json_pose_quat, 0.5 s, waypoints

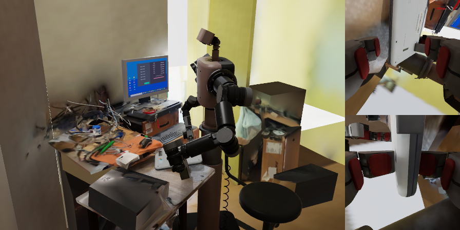R 138 102 66, 2 95 -32, -21 -31 -93, 0. L 210 258 92, -20 -89 -41, 20 -44 87, 97. Camera 440 1775 919, -10 -93 -34, -99 10 0
{"right": {"position": [0.138, 0.102, 0.066], "rotation": [0.581, -0.807, 0.093, 0.055], "gripper": 0.000}, "left": {"position": [0.210, 0.258, 0.092], "rotation": [0.526, 0.838, 0.032, -0.139], "gripper": 0.097}}

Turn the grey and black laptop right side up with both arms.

{"right": {"position": [0.145, 0.106, 0.079], "rotation": [0.597, -0.789, 0.118, 0.081]}, "left": {"position": [0.208, 0.235, 0.079], "rotation": [0.526, 0.838, 0.034, -0.140], "gripper": 0.098}}
